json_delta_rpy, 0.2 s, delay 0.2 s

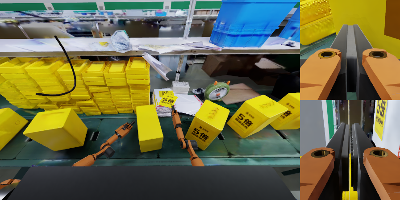R 648 -195 238, 100 5 1, 1 0 -100, 1. L 597 162 84, 80 -55 -25, -59 -80 -12, 0. Base. Camera 54 0 920, 71 1 -70, 0 -100 -1

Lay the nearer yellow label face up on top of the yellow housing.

{"right": {"position": {"x": -8.5, "y": 4.0, "z": 2.4}, "rotation": {"roll": -0.2, "pitch": 0.0, "yaw": 2.1}, "grip": 0.00}, "left": {"position": {"x": -4.2, "y": 0.3, "z": -3.4}, "rotation": {"roll": -0.2, "pitch": 0.2, "yaw": 0.0}}}
